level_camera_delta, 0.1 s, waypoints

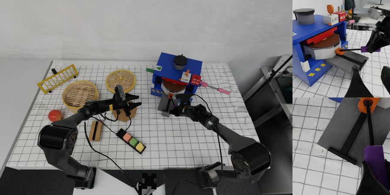R 190 779 429, -19 84 50, 98 10 19, 22. L -28 692 434, 92 21 32, 33 3 -94, 35. Camera 910, 2 84 55, 100 -2 0

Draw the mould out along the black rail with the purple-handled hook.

R484505439498497498478 L500500501500500500501
